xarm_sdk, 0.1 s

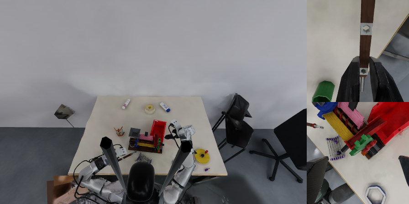R 348 -142 263, 17 60 -78, 68 -64 -35, 82. L 207 220 101, -2 -7 -100, -87 -49 5, 12. Camera -49 -47 1061, 65 3 -76, 6 -100 1
right.set_servo_cartesian([348.3, -142.2, 262.5, -155.9, -31.5, 33.5])
right.set_gripper_position(847)
left.set_servo_cartesian([206.9, 220.0, 100.7, 177.1, -3.0, -60.5])
left.set_gripper_position(119)

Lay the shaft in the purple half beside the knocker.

right.set_servo_cartesian([348.3, -142.4, 262.4, -155.8, -31.5, 33.5])
left.set_servo_cartesian([224.6, 192.6, 96.9, 177.4, -3.2, -71.6])
left.set_gripper_position(0)
